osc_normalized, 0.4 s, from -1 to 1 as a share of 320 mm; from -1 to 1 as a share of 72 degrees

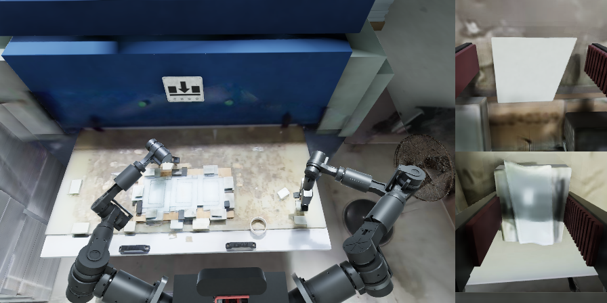R 402 -395 16, -1 -13 -99, 99 -10 0, 50. L 660 319 19, 27 -1 -96, -2 -100 1, 84. Camera -101 17 1352, 53 -2 -85, -3 -100 1

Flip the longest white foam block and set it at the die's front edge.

[0.002, 0.001, 0.015, 0.000, 0.001, -0.003, -0.01, -0.002, 0.000, 0.012, -0.007, 0.001, 0.002, -1.00]
